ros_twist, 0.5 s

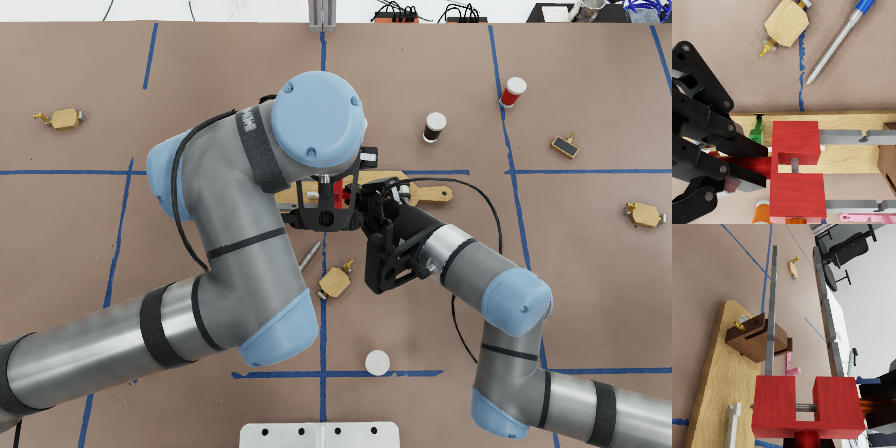R 465 -55 171, 68 59 -44, 55 -1 84, 18. L 494 -18 220, 36 -3 -93, 4 100 -2, 14. Camera 173 -11 813, 35 -2 -94, -2 -100 2

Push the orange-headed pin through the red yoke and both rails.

right_twist: {linear: {x: 0.000, y: 0.000, z: 0.000}, angular: {x: 0.00, y: 0.00, z: 0.00}}
right_gripper: {position: 0.000}
left_twist: {linear: {x: 0.000, y: 0.000, z: -0.001}, angular: {x: -0.01, y: 0.00, z: 0.00}}
left_gripper: {position: 0.040}
